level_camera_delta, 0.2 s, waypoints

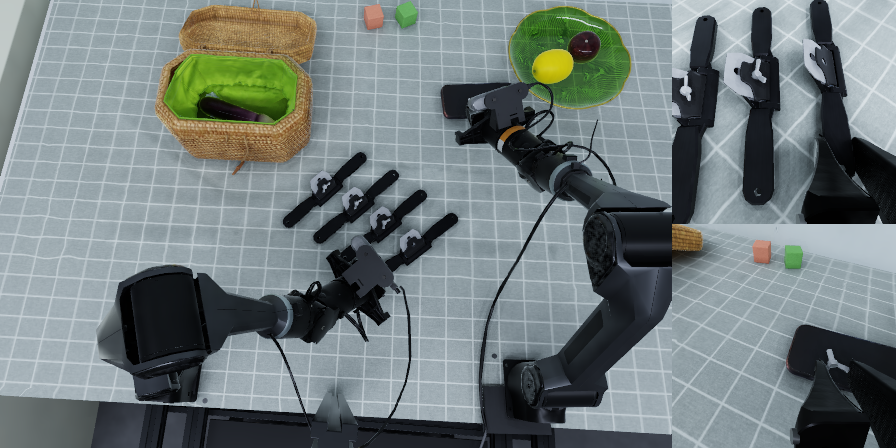R 270 812 485, -24 55 80, 94 -6 33, 22. L 78 862 174, 54 73 42, 61 0 -79, 24. Camera 878, 0 95 30, 100 0 0

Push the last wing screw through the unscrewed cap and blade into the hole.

R486501469491502494494 L500500500500500500477
